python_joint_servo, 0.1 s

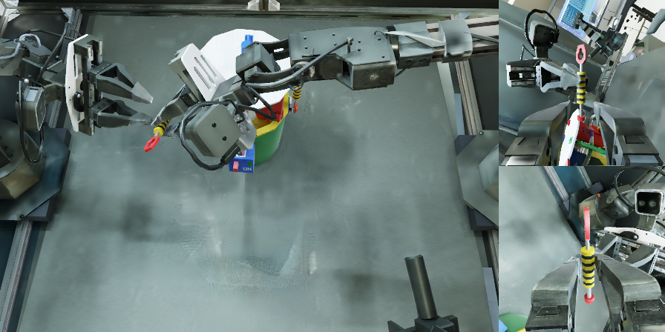R joints 2 13 -6 9 26 -71, -39 136 272, -12 82 -56, 42 55 72, 12. L joints 41 -29 69 74 -72 16, -5 168 260, -43 -90 0, -40 19 -90, 29. Camera -374 3 836, 44 2 -90, 3 -100 -1
right.servo_j([0.039, 0.225, -0.097, 0.159, 0.457, -1.248])
right.gripper.move(0.012)
left.servo_j([0.709, -0.514, 1.208, 1.299, -1.262, 0.280])
left.gripper.move(0.029)

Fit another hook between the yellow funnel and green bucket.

right.gripper.move(0.000)
left.servo_j([0.632, -0.491, 1.194, 1.238, -1.207, 0.310])
left.gripper.move(0.031)
